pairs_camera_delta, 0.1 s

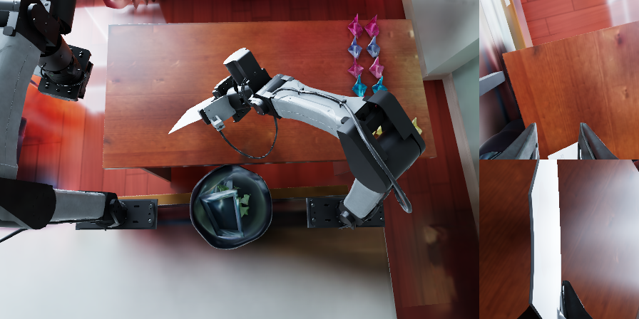R -69 -152 781, -66 1 75, -48 -77 -42, 8. L -344 -153 612, -24 15 96, 17 -97 19, 29. Camera 867, 3 -18 -98

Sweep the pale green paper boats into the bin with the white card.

R: position x=+2 y=-8 z=-6 rotation rx=+14.3 ry=+2.7 rz=+3.0 grip=-8 | L: position x=+0 y=+0 z=+0 rotation rx=+0.1 ry=+0.0 rz=+0.1 grip=+1
